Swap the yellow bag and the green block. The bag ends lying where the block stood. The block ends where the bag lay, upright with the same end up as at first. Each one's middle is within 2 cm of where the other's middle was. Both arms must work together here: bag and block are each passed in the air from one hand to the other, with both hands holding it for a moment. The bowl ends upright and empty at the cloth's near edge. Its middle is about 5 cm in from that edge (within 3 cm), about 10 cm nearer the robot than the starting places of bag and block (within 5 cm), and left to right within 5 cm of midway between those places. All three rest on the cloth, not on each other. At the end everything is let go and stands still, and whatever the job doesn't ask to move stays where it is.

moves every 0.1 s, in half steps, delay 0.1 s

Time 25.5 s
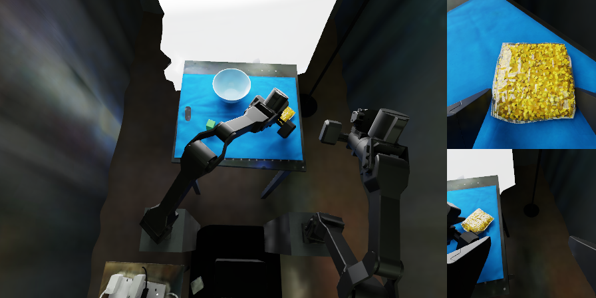C568 R594663331516567572598500479085 L557718370548575546569500427087

L472452474
L460440493500492506500
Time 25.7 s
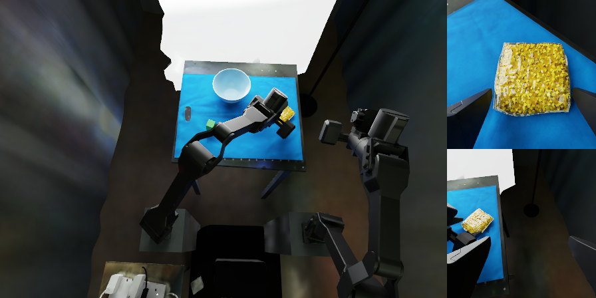C568 R594663331516567572598500479085 L556714369548575546569500427086

L452442515502486513500
L428436556506468525460
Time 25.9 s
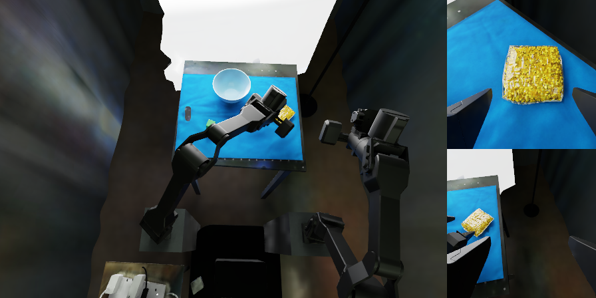C568 R594663331516567572598500479085 L550707369543576548572504430086

L406432582511456535460
L397444582511454538473
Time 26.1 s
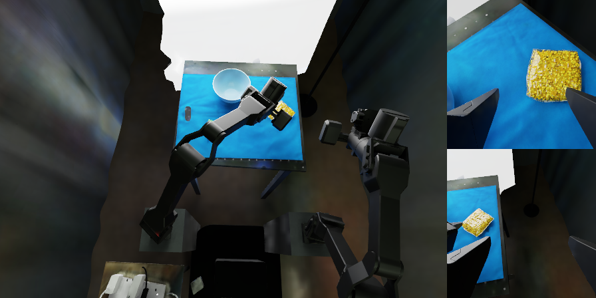C568 R594663331516567572598500479085 L542700377527578556580515441050

L398462569511458535495
L430484541505474524510
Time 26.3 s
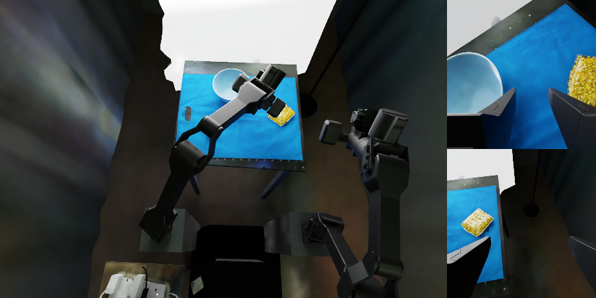C568 R594663331516567572598500479085 L534696383512579561584525451041

L465492519503486511500
L487498505502496504500
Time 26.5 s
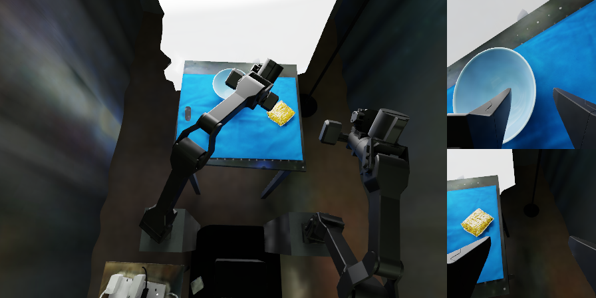C568 R594663331516567572598500479085 L527695386501578563585532459044

hold
hold
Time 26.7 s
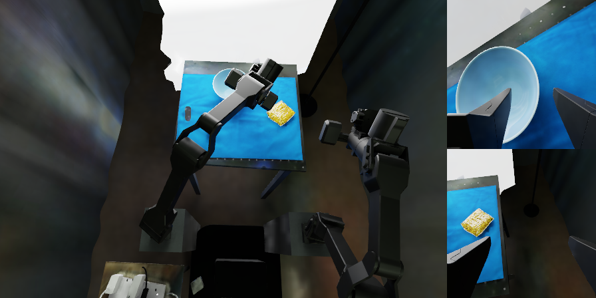C568 R594663331516567572598500479085 L527695387500578563585533460044

hold
hold
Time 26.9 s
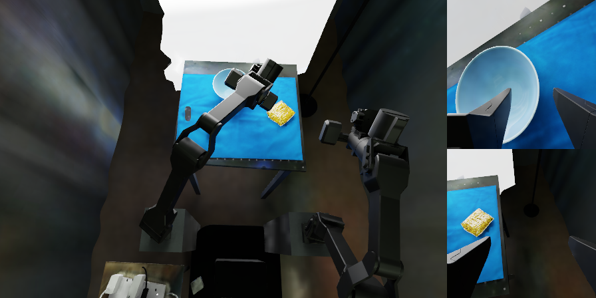C568 R594663331516567572598500479085 L527695387500578563585533459044

L502510504
L503518508
L502546518
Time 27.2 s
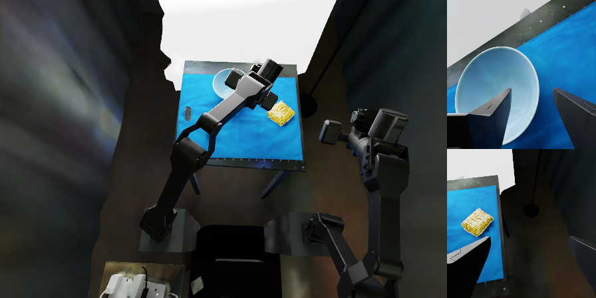C568 R594663331516567572598500479085 L527696387500577563585533460044

L502564527
L499554524
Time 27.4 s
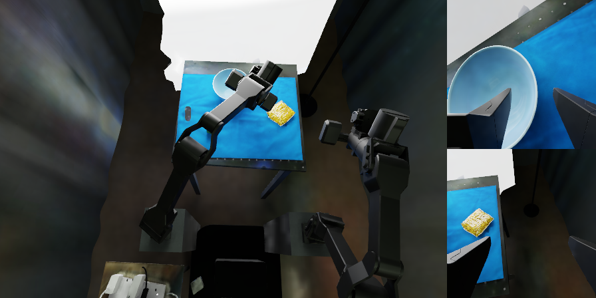C568 R594663331516567572598500479085 L527702390500577563585533460044

L498536514
L500510506500500500460
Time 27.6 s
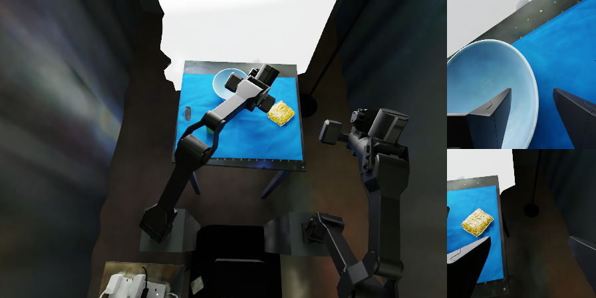C568 R594663331516567572598500479085 L527706391500578563585533460044

L501506501500500500460
L500500500500500500470
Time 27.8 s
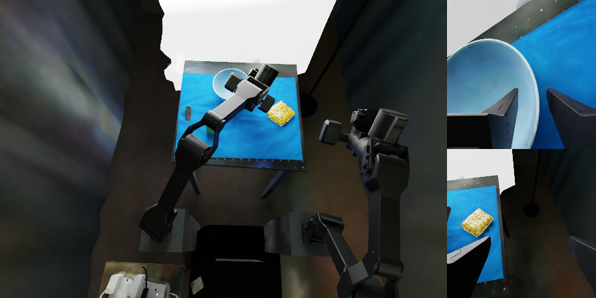C568 R594663331516567572598500479085 L527706392500578563585533460019

L499502499500500500492
L500502500500500500495
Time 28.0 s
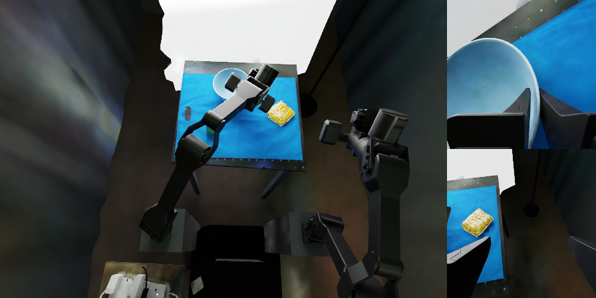C568 R594663331516567572598500479085 L527707392500578563585533460005

L500500500500500500495
L500500500500500500495
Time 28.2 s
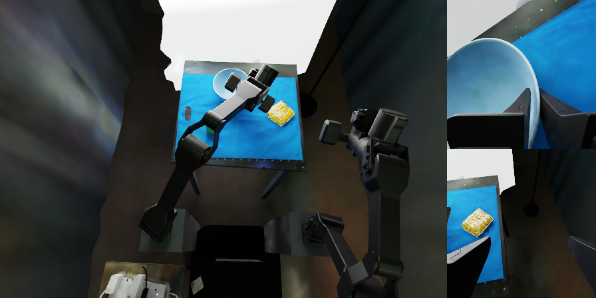C568 R594663331516567572598500479085 L527707392500577563585533460005

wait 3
L500494500
L501484501
L505466491500502500495
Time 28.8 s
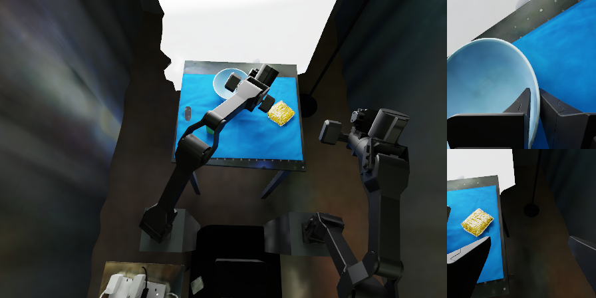C568 R594663331516567572598500479085 L527706392500578563585533460005

L509450481
L530450440500512500495
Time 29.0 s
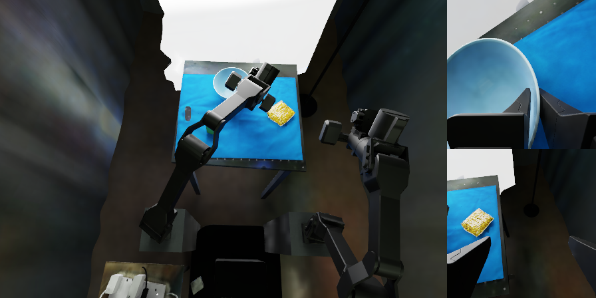C568 R594663331516567572598500479085 L528701390500578563585533458005

L547460404500520500495
L552478367500528500495
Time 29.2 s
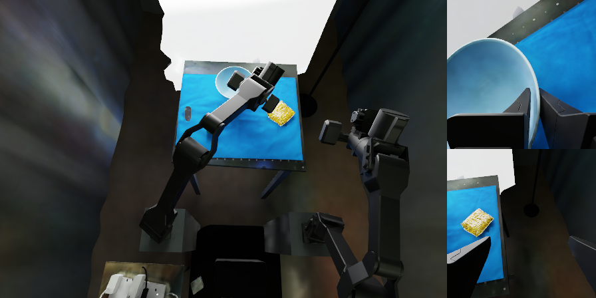C568 R594663331516567572598500479085 L532697381504578563582533453005

L550486349500532500495
L531496339500532500495
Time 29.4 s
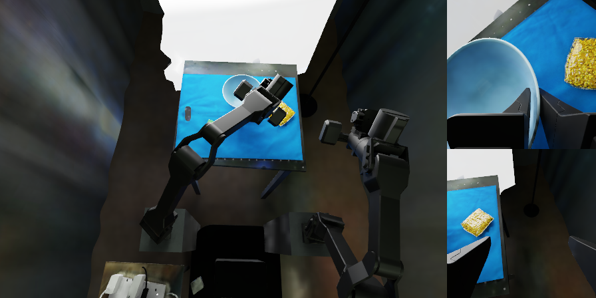C568 R594663331516567572598500479085 L537695366511578562576533445005

L518510335499532501495
L499522350499530501495
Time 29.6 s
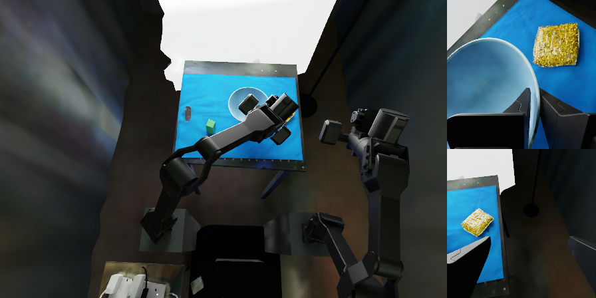C568 R594663331516567572598500479085 L539696349518578560570533436005

L489530363500528500495
L486536407500520500495
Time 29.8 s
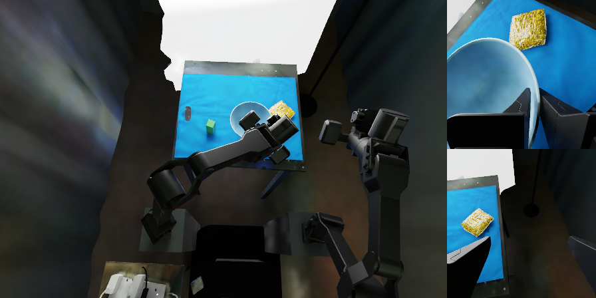C568 R594663331516567572598500479085 L539697339522578558564533431005

L490540444500512500495
L495536479
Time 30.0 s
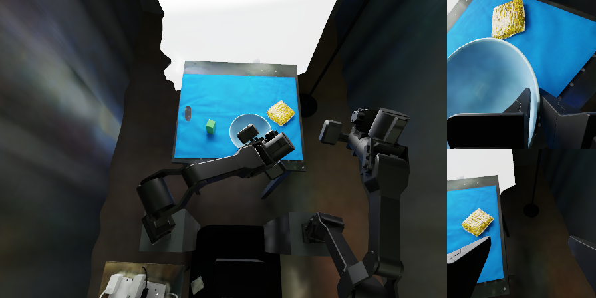C568 R594663331516567572598500479085 L537701330526578556560533427005

L498532493
L500522500
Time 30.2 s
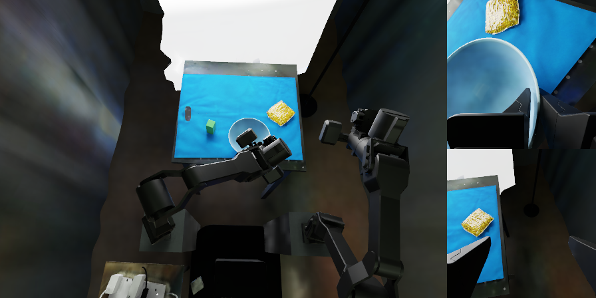C568 R594663331516567572598500479085 L537704328527578556559533426005

L499512501
L500504500
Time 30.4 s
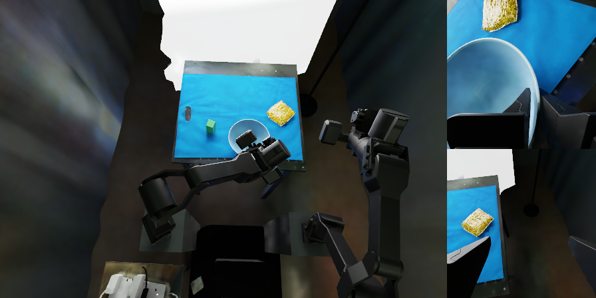C568 R594663331516567572598500479085 L537706328527578556559533426005

hold
hold
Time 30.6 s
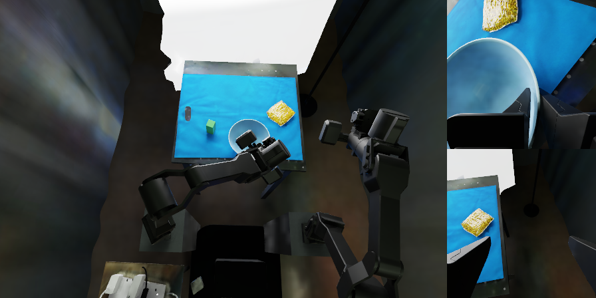C568 R594663331516567572598500479085 L537706328527578557559533426005

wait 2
L497500500500500500539
L497500500500500500539
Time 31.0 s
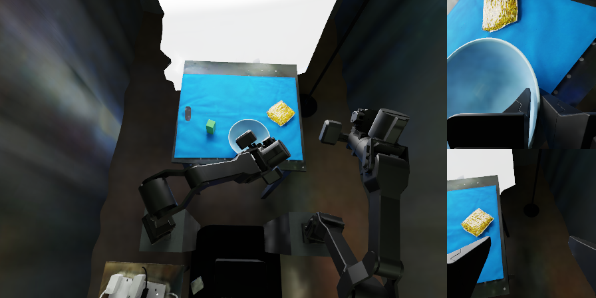C568 R594663331516567572598500479085 L537707328527578557559533426008

L500498500500500500533
L501494499500500500511
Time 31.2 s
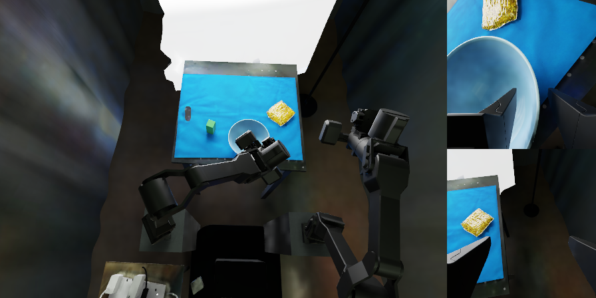C568 R594663331516567572598500479085 L537707328527578556559533426040

L498470490
L495446485
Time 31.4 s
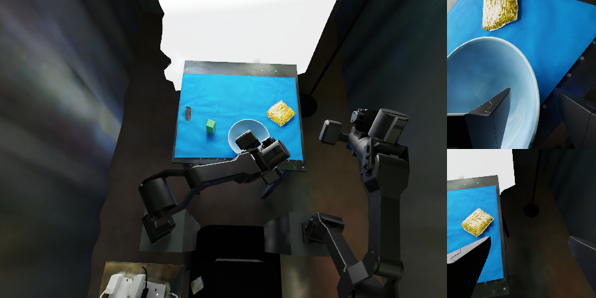C568 R594663331516567572598500479085 L536706328526578556559533426045

L486430489501498499500
L480428492501496499500
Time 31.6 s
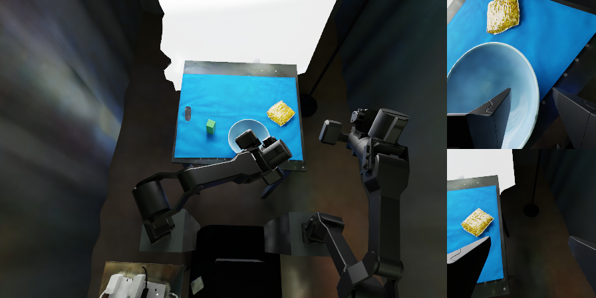C568 R594663331516567572598500479085 L536700326527578556559533426044

L460426522501486499500
L445428550500478500500
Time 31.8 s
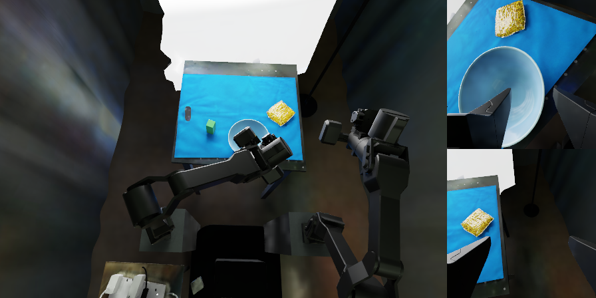C568 R594663331516567572598500479086 L532691327525578558562533429044

L434432558500476500540
L432436554500476500540
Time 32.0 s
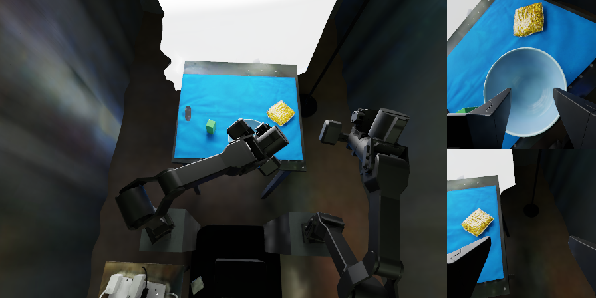C568 R594663331516567572598500479086 L526685333519578560568533435058

L451456534501484499528
L472476518500492500506
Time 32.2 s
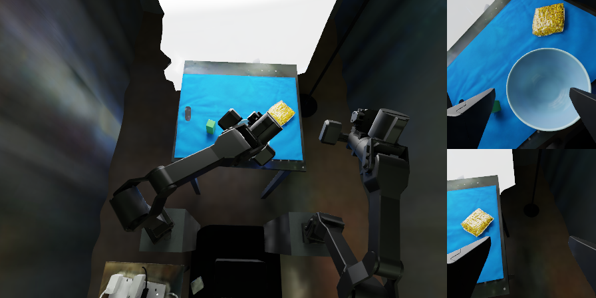C568 R594663331516567572598500479086 L520679338515578561572534440087

L490490507
L497494503
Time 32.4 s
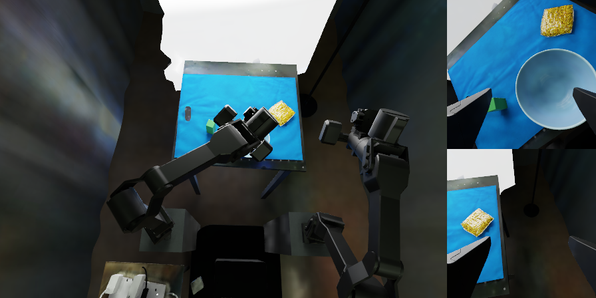C568 R594663331516567572598500479086 L519679338514578561573534440086

hold
hold
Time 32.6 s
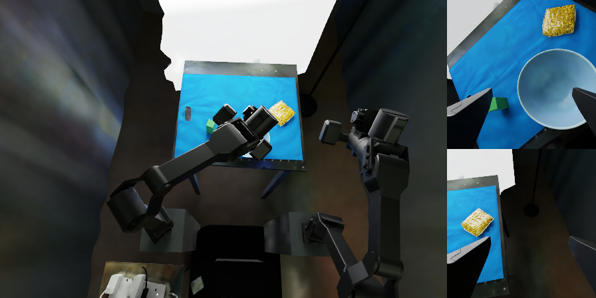C568 R594663331516567572598500479086 L519678338514578561573533441086

hold
hold
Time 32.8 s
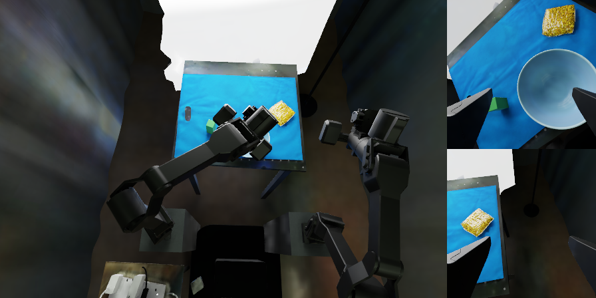C568 R594663331516567572598500479086 L519678338514578561573533441086

hold
hold
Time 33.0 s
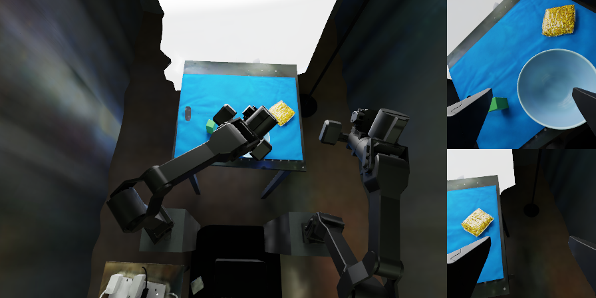C568 R594663331516567572598500479086 L519678338514578561573534440086

hold
hold
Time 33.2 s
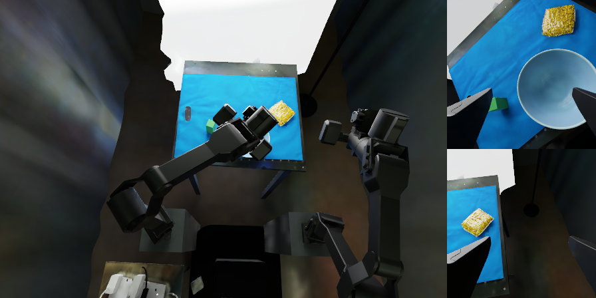C568 R594663331516567572598500479086 L519678338514578561573534440086

hold
hold
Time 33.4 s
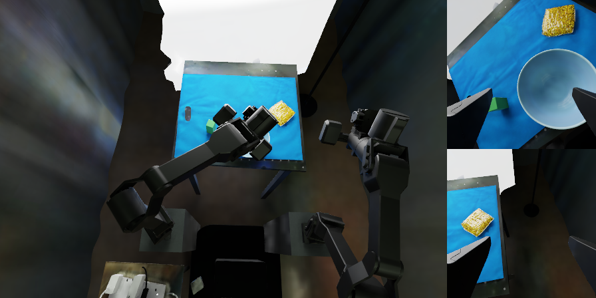C568 R594663331516567572598500479086 L519678338514578561573534440086

hold
hold
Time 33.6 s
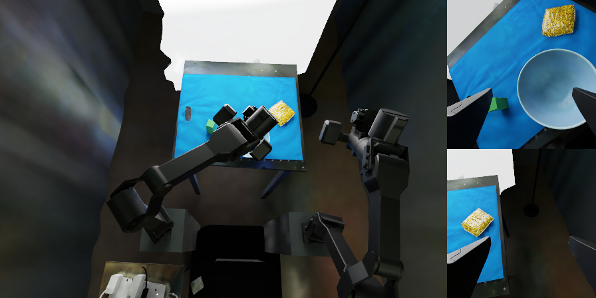C568 R594663331516567572598500479086 L519678338514578561573534440086

done
